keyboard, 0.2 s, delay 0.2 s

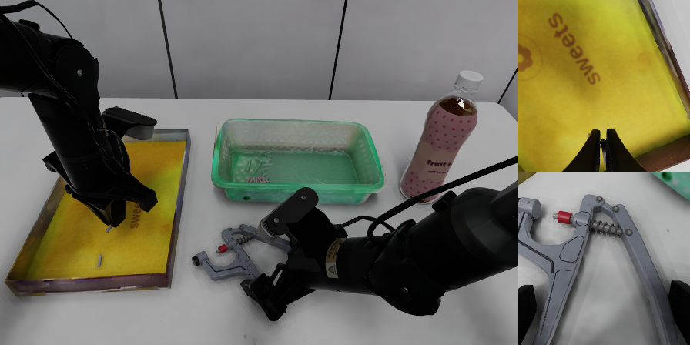R 28 430 273, -52 72 47, 68 1 74, 98. L -195 375 312, 0 100 1, 90 1 -43, 3. Camera 445, 1 68 73, 100 -1 0

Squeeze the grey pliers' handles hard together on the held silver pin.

L> d29 w6 q8 x3
